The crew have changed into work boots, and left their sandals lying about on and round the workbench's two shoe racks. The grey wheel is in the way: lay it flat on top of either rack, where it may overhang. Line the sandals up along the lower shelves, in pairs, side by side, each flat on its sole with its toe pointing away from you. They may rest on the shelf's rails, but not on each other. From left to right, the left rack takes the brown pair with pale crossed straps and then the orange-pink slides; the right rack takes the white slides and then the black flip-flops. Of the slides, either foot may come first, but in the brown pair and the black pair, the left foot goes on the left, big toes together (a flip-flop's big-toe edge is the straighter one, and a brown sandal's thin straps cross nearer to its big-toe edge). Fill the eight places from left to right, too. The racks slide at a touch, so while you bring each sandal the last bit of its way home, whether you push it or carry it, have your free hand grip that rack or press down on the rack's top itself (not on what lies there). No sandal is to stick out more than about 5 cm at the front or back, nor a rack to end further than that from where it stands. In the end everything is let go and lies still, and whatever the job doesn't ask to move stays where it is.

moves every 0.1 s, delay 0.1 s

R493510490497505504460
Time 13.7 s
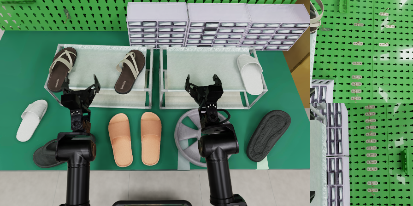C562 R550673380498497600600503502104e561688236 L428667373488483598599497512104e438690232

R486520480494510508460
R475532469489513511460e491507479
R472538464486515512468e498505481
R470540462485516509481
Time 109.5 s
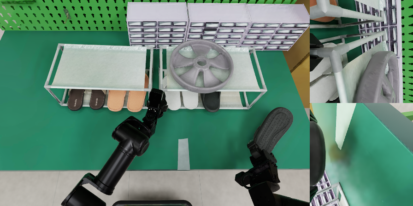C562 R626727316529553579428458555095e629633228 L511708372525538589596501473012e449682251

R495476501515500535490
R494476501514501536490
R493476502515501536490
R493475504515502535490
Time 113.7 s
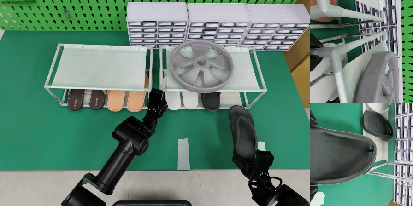C562 R604727311510549586599495491094e631632223 L511708372525538589596501473012e449682251

R501503498
hold
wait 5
R501500519500500499490
R502501538501500498490
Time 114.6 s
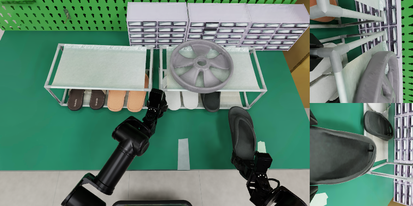C562 R604729312512550586599494490094e630635226 L511708372525538589596501473012e449682251

R501497557503500499490
R502497563504500499490
R502496565504499499490
R502497564504499500490
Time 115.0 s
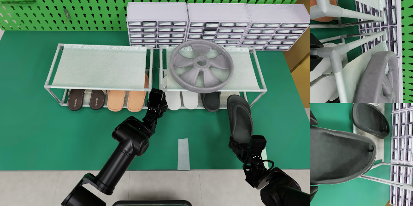C562 R605730334512547587599493490094e625640236 L511708372525538589596501473012e449682251

R502497564504500500490
R502498564504500499490
R501501563503500499490e472524530
R502504561e467525531
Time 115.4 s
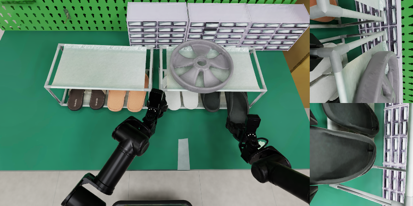C562 R606730359512543589599493490094e616647248 L511708372525538589596501473012e449682251

R503509550
R503511541499500501490
R502512530496500501490
R502511523495501500490
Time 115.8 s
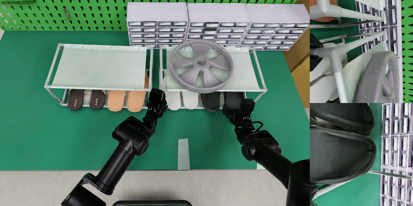C562 R606736376511546588599494490094e604654258 L511708372525538589596501473012e449682251

R501505513497501500514
R500502505499501500506
R500501501500500500505
hold
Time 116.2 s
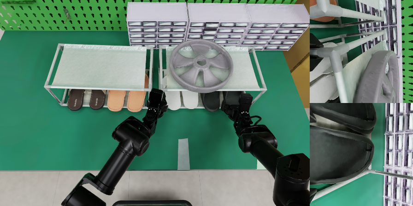C562 R607737379512548587599493490100e599656261 L511708372525538589596501473012e449682251

hold
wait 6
R498490485 L500500500500500500517
R496481470 L500500500500500500517
R502471457 L500500500500500500514
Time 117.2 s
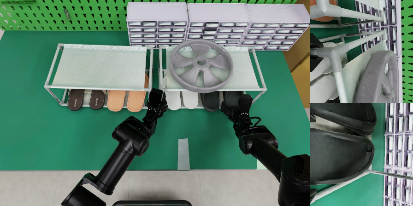C562 R606734373513548587599493489100e606652257 L511707372525537589596500473023e448682251

R506466450 L499503499500500500505e486496509
R510470455 L494497485e474500501
R510476464 L487491473
R506486481 L490492456
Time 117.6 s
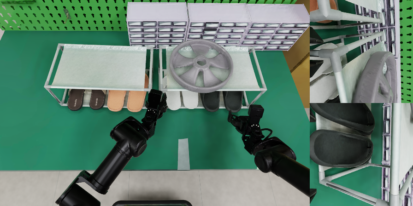C562 R609723356512548587599493490100e621642245 L509704368525537590596501473027e442683249

R503493494 L490499446
R500497501 L491506450e467508474
R500497501 L494507458e470503481
R501498501 L497505476
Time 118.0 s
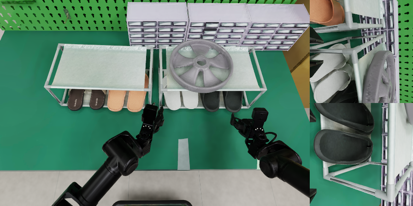C562 R609722354512548587599494490100e623639242 L505703350524536590596501473027e433687240

R501498501 L501505489
R501498501 L501504496
L500504497
L500504497
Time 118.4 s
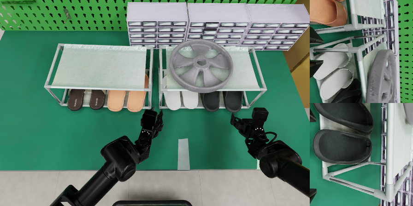C562 R609722354512548587599493490100e623639242 L505703348525536590596501473027e430687238

L500504497
L500503498
hold
hold
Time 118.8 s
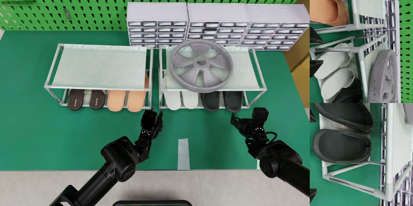C562 R610722354512548587599493490100e623639242 L505704347525537589596500473027e430687238

hold
hold
hold
hold
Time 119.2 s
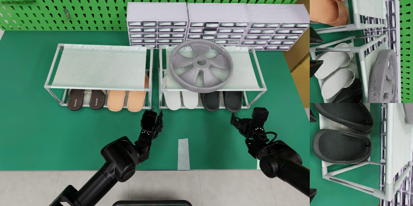C562 R610722354512548587599493490100e623639242 L505704347525537589596500473027e430687238

hold
hold
hold
hold
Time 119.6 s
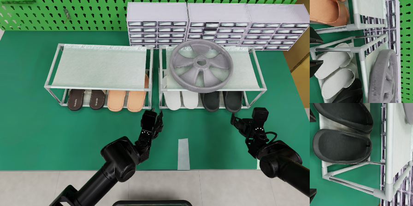C562 R610722354512548587599493490100e623639242 L505704347525537589596500473027e430687238

hold
hold
hold
hold
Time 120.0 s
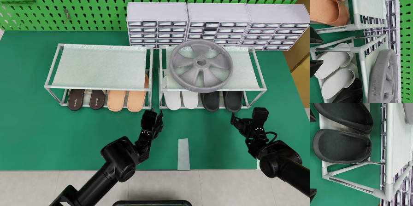C562 R610722354512548587599493490100e623639242 L505704347525537589596500473027e430687238

done
